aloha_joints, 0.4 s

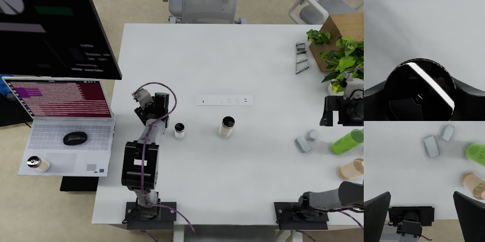R joints -12 85 109 -88 -4 -11, 267 -359 315, 45 -2 -89, 0 -100 2, 87. L joints -7 96 58 -10 -34 -37, 411 340 98, 60 50 -62, 67 -74 5, 55. Camera -124 193 1064, 46 -1 -89, 0 -100 1
[-0.120, 1.682, 1.009, -0.183, -0.601, -0.641, 0.64, -0.206, 1.482, 1.910, -1.539, -0.078, -0.191, 1.00]

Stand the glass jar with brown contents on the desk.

[-0.120, 1.727, 0.942, -0.129, -0.658, -0.656, 0.91, -0.206, 1.482, 1.910, -1.539, -0.078, -0.191, 1.00]
